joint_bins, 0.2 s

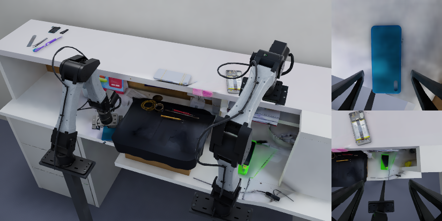R joints -13 76 97 -83 -5 -11, 273 -354 459, 48 -1 -88, -1 -100 1, 98. L joints -4 123 43 7 -8 -24, 338 314 32, 30 12 -94, 37 -93 0, 98. Camera -612 -325 1144, 70 25 -67, 34 -94 0

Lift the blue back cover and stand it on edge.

128 128 128 128 128 128 255 128 132 128 132 128 128 255
